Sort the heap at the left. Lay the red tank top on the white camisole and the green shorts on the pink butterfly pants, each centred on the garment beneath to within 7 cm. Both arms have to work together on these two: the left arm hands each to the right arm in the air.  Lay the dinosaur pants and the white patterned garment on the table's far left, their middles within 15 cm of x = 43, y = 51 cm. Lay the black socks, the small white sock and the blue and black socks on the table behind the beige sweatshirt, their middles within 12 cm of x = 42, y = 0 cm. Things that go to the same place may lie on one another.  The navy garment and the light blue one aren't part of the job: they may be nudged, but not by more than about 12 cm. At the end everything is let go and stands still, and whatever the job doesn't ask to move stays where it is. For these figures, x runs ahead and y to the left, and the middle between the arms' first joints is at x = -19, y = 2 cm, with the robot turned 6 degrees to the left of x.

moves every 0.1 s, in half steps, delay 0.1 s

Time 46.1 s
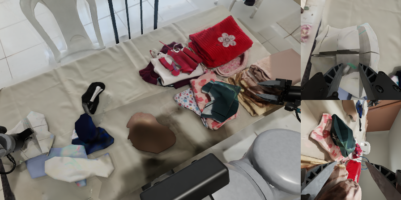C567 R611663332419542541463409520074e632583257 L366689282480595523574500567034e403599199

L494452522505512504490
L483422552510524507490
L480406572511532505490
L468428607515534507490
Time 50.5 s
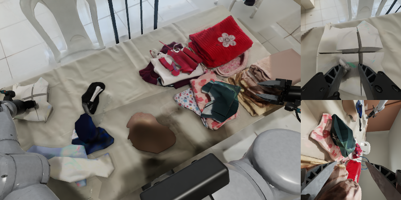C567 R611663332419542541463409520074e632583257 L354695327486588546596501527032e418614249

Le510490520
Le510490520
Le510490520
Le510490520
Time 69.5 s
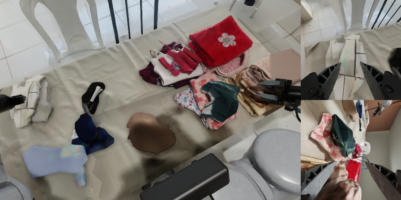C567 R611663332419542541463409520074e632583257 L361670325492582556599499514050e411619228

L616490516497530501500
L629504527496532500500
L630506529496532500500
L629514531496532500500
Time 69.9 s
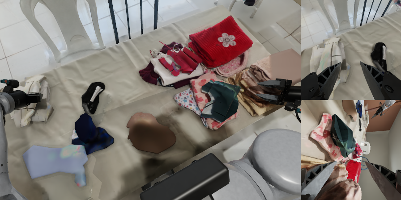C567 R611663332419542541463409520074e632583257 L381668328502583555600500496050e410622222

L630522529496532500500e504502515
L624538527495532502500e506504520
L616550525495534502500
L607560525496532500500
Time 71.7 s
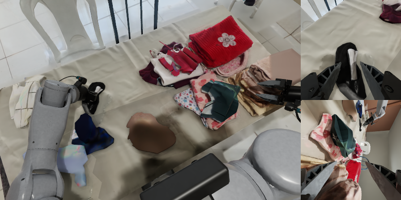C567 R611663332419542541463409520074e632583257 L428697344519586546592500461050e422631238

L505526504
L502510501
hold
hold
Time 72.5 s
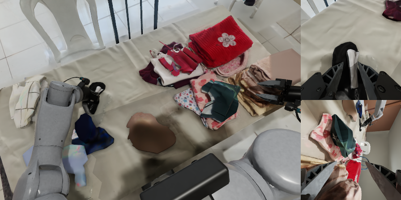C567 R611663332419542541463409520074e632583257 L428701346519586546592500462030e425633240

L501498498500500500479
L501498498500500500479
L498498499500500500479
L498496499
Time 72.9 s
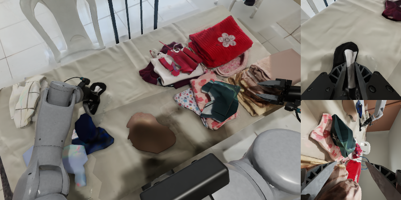C567 R611663332419542541463409520074e632583257 L429701345520586546592500462022e424633240

L498492499
L500474500
L499458502
L497450505
L498452504
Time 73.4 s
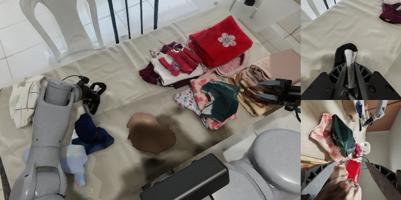C567 R611663332419542541463409520074e632583257 L429696345520587546592499462022e423632239

L499470502
L498486504
L499496502
hold
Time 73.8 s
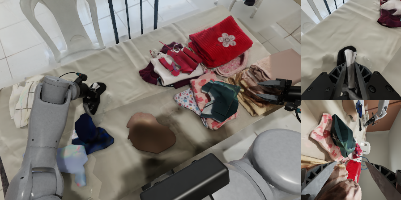C567 R611663332419542541463409520074e632583257 L429692345520587546592500461022e422630239

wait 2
L517496517501496498490
L532496530503492499490
L564496556505486498490
L582498571505482498490
L603496581506482496490
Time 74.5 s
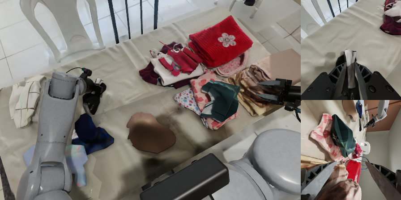C567 R611663332419542541463409520074e632583257 L435691353515586550595501470022e428633244

L604496584506480496490
L606496585505480494490
L606496585505480494490
L588514572504484495490
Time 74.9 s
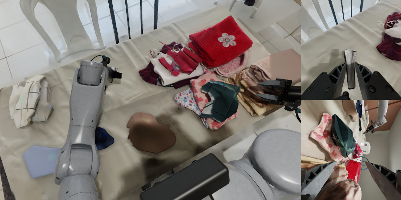C567 R611663332419542541463409520074e632583257 L454690370508583555599501485022e446636257

L575532557503488497490
L539552529500492500490
L526554514
L506552505e514472522
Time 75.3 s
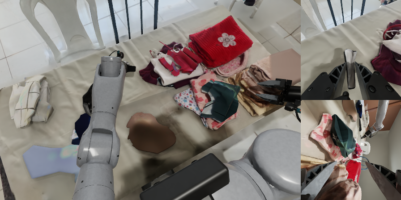C567 R611663332419542541463409520074e632583257 L466697380505582558600500492022e461632266

L507544503e517466525
L497524503
L502508501
hold
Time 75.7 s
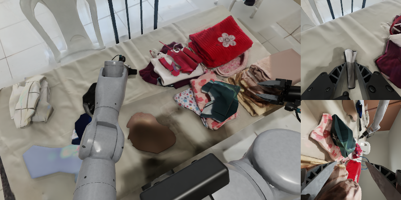C567 R611663332419542541463409520074e632583257 L466704381505582557600500493022e464627270

hold
hold
hold
L502500501500500500529
L500500500500500500529
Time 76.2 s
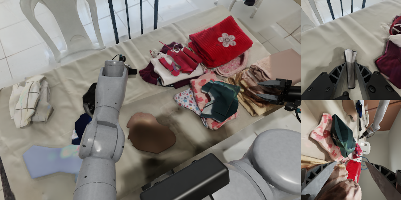C567 R611663332419542541463409520074e632583257 L466704381505582557600500492024e464627270

L500500500500500500524
L500500500500500500506
hold
hold
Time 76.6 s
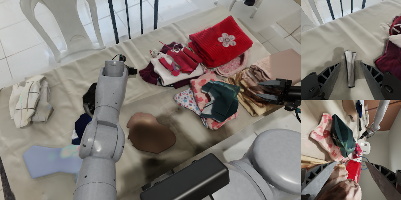C567 R611663332419542541463409520074e632583257 L467704381505582557600500492049e463628269

hold
L498482486
L497462472
L476446447501502498500
L458438425498506499500
L422458415495508502500
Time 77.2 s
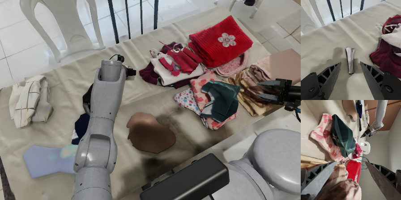C567 R611663332419542541463409520074e632583257 L464694371507583555600498491049e451635259

L404480413493512506500
L379494409490512511500
L385492409490512508500
L391492412489512506500
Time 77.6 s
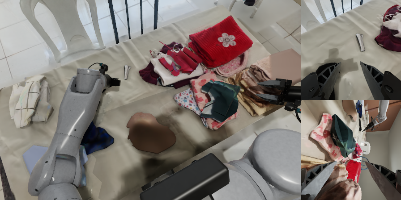C567 R611663332419542541463409520074e632583257 L448692355510586550599498483049e430632247

L393492413489512506500
L396492416490512507500e428430442
L402492421491510505500e437428446
L420492439493508506500
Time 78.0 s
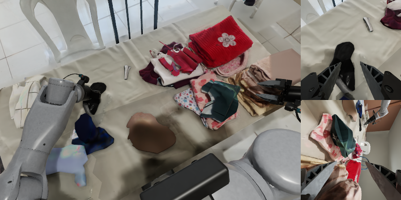C567 R611663332419542541463409520074e632583257 L429691338513590542596498474049e415622235

L442494458496504505500
L476496480
L489496495
L502496501
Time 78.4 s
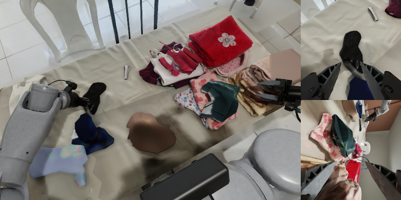C567 R611663332419542541463409520074e632583257 L419690331512591539596499471049e410615230

hold
hold
hold
hold
L500518509500502500511
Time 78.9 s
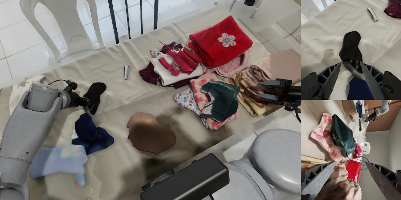C567 R611663332419542541463409520074e632583257 L420690331512591539596499471049e410616231

L501536516500506500511
L505554522498506499506
L506558525497504501500
L508548521
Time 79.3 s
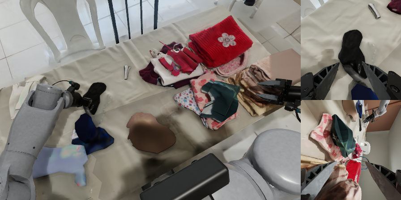C567 R611663332419542541463409520074e632583257 L420697334513591539595500468060e412617234

L509538513
L504528506
L502522501e502496510
L502516496e500494504
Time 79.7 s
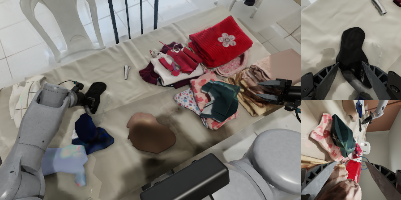C567 R611663332419542541463409520074e632583257 L421703337514591539595500468060e415619239

L501510494
L501508494
L501508494
L501508494
L501508494
L500508496
L500508496
L500506496
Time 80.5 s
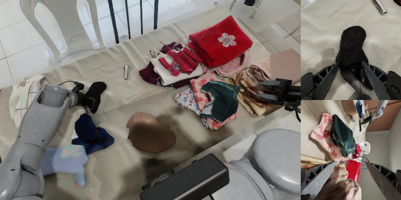C567 R611663332419542541463409520074e632583257 L421704337514591539595500468060e415618240

L500506496
L500506496
L500506496
L500506496
L500506496
L500506496
L500506496
L500506496
L500506496
L500504496500500500460
L500502496500500500460
L504502495498500499460
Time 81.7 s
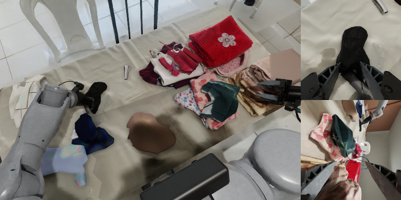C567 R611663332419542541463409520074e632583257 L420704337513591539595500468047e415618240

L503502497498500499460
L503502497498500499460
L503502499501500498460
hold
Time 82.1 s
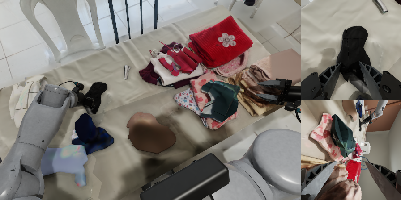C567 R611663332419542541463409520074e632583257 L420704337513591539595500468046e415618239

L503500499
L503496499
L503492499
L505474509
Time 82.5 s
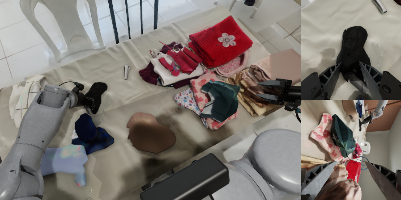C567 R611663332419542541463409520074e632583257 L421704337513591539595500468046e415618239

L505456522
L507446532e497468521
L510446535e498466523
L503466521501502503469
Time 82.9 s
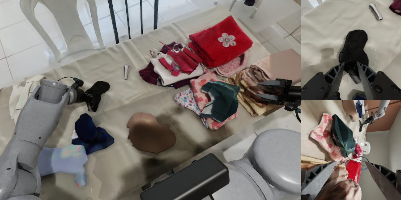C567 R611663332419542541463409520074e632583257 L422697339514591538595499468022e414615241

L500482513502502501488
L497494505
L497492507
L497492505
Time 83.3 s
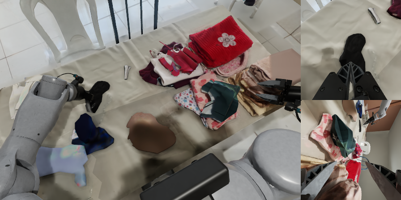C567 R611663332419542541463409520074e632583257 L423695341514592538594499467000e414613243

L497492505
L497494505
L498496504
hold
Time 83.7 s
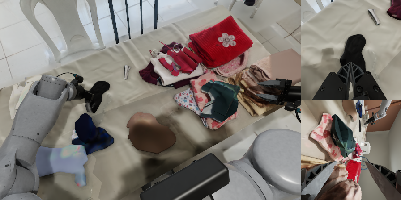C567 R611663332419542541463409520074e632583257 L422694341514591538594499467000e414613243

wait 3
L500500500500500500540
L500500500500500500540
L500500500500500500540
L500500500500500500525
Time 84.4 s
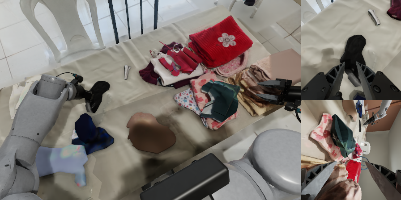C567 R611663332419542541463409520074e632583257 L422694341514591538594499467036e414612243

L500500500500500500512
hold
hold
hold
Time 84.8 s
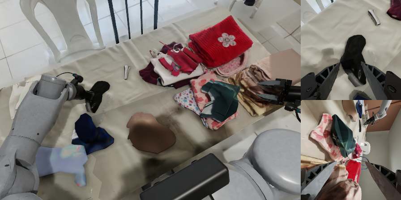C567 R611663332419542541463409520074e632583257 L422694341514591538594499467054e414613243

hold
L501514489500506500500
L500530480500514500500
L501544483497514501500
L503544495497508501500
L508536502
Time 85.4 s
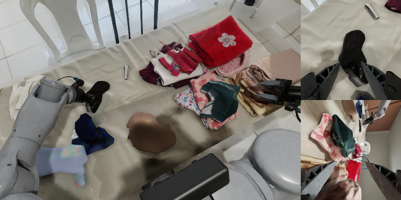C567 R611663332419542541463409520074e632583257 L422699340517591538592500460054e414613243

L508530502
L504526500
L506524496
L505518494
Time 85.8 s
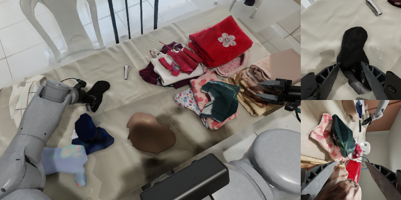C567 R611663332419542541463409520074e632583257 L423704341517591538591500460054e416615245

L503514493
L503514493
L504514491
L504512491
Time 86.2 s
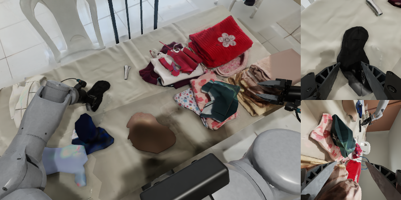C567 R611663332419542541463409520074e632583257 L423704341517591538591500460055e417615245

L504512491
L504512491
L504514491
L504514491
L504512491
L504512491
L504514491
L504514491
L505498494
L508484497
L511490494
L514502493
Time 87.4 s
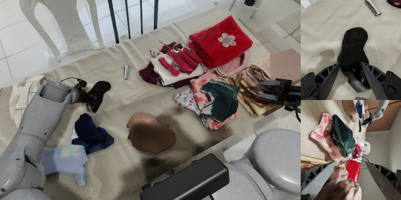C567 R611663332419542541463409520074e632583257 L423703341517591537591500459055e416615245

L510516492
L509522491
L505516494
L505512494
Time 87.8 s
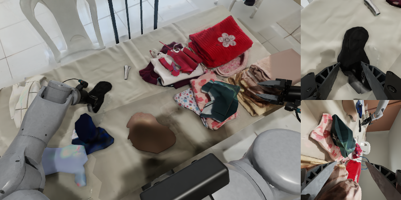C567 R611663332419542541463409520074e632583257 L424704340517591538591500459055e416615244

L505510494
L505510494
L505510494
L505510494
L505510494
L505510494
L505510494
L505510494
L505510494
L505510494
L505510494
L504508495498500499460
L504508495498500499460
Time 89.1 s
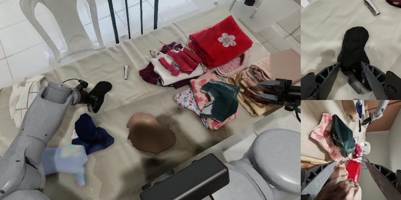C567 R611663332419542541463409520074e632583257 L424704340517591538591500459051e416616244

L504508495497500501460
L504508495497500501460
L504506495498500499460
L504506495
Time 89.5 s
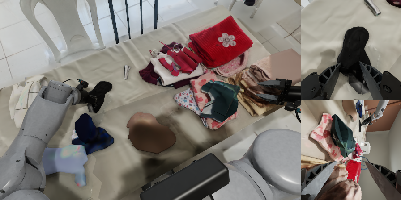C567 R611663332419542541463409520074e632583257 L425704340517591538591500460047e416616244

L503506495
L503506495
L503506495
L504506495
L504506495
L503506495
L503506495
L503506495
L504506495
L504506495
L503506495
L503506495
L503506495
L503506495
L503506495
L502504496
L503500499
L502496501
L502492501
L504474511
L510456522
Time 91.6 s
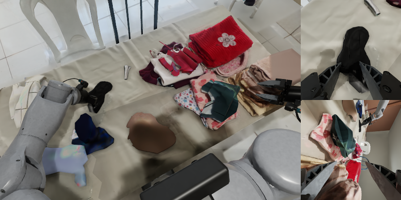C567 R611663332419542541463409520074e632583257 L425703340517591537592499460046e416615245

L513448530
L514448531
L509466519502502501460
L506482511502502501473
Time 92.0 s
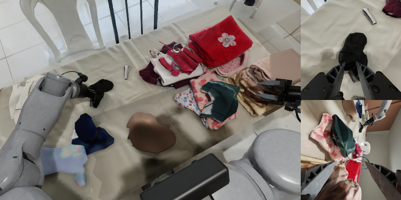C567 R611663332419542541463409520074e632583257 L426696344517591537592499460022e416612247

L502494505500500500485
L502496505500500500485
L500496504502500501485
L499496502
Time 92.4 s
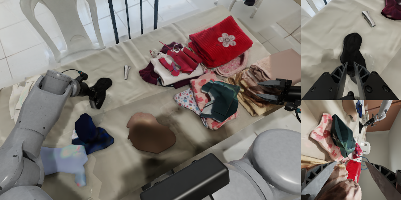C567 R611663332419542541463409520074e632583257 L427695345517591537591500459016e417612247

hold
hold
hold
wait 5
L516496514501494498490
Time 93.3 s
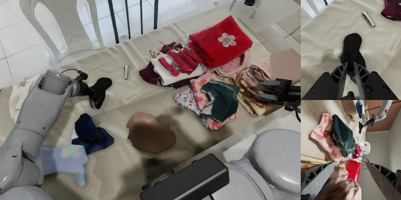C567 R611663332419542541463409520074e632583257 L427694345517591537591500459016e417612247

L530490530503488499490
L560484552505478498490
L579480567508472497490
L599476577510470493490
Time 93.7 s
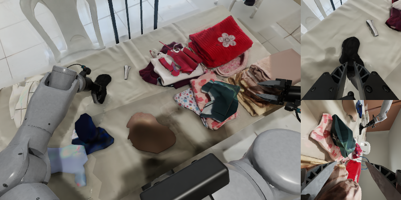C567 R611663332419542541463409520074e632583257 L432691353510590542596502472016e421615251

L602476580510468493490e570530554
L591498571507472494490e571518555
L575518561505478498490
L547540537501488498490
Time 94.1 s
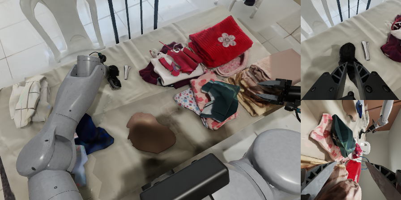C567 R611663332419542541463409520074e632583257 L449688368502587550600501494016e433620260

L532552517
L508552506
L508548502
L507530499
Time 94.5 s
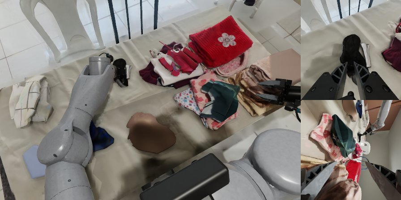C567 R611663332419542541463409520074e632583257 L454697373502586550600499497016e442622265

L503514497
L503504499
L503504499
hold
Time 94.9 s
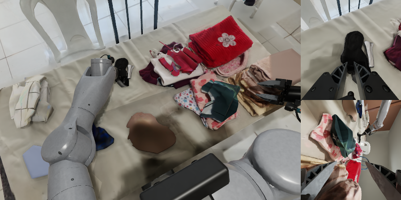C567 R611663332419542541463409520074e632583257 L454699372502587550600499497016e443623266

hold
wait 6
L500500500500500500535
L500500500500500500535
L500500500500500500528
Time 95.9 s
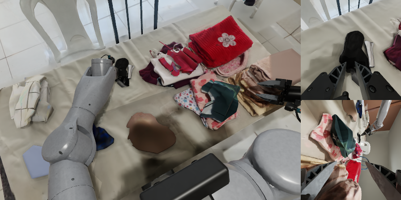C567 R611663332419542541463409520074e632583257 L454699372502587550600500497032e444623266

L500500500500500500509
hold
hold
hold
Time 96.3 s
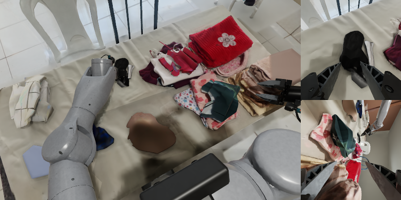C567 R611663332419542541463409520074e632583257 L454699372502587550600500497050e444623266

hold
L499480488
L498460475
L495432449500508500500
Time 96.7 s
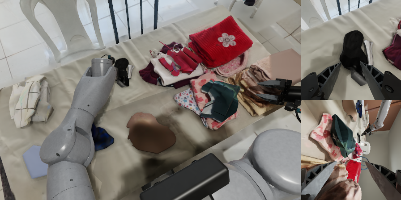C567 R611663332419542541463409520074e632583257 L455697371501587549600500497050e441623264

L492418428500514500500
L482422406497528503500e394460429
L478436391493538506500e392432428
L463446381490542511500
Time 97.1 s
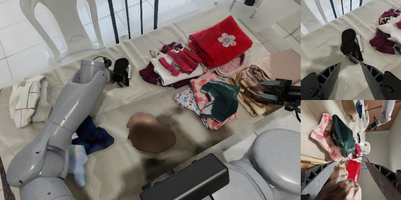C567 R611663332419542541463409520074e632583257 L454683355509588546598500482050e424619252

L468450379491544509500
L465466376491544509500
L464480373491544509500
L465502371490544508500e460416424
